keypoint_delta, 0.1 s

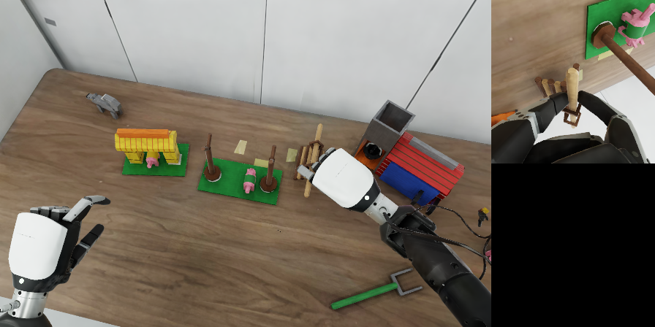R 139 686 345, -19 74 64, -87 -43 24, 8, tips -6 141 175, -4 169 169, -12 129 110, -34 125 105, -51 127 109. L -256 606 221, 50 66 56, 31 -74 59, 44, tips 55 123 171, 51 189 164, 41 132 105, 62 129 97, 78 128 96. Camera 764, 0 88 48, 100 0 0

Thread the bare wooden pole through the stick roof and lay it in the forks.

R500490501496495503511503499t500500500i500500500 L500500500502496503499504497t500501500i500499500m500500500r500500500l500500500
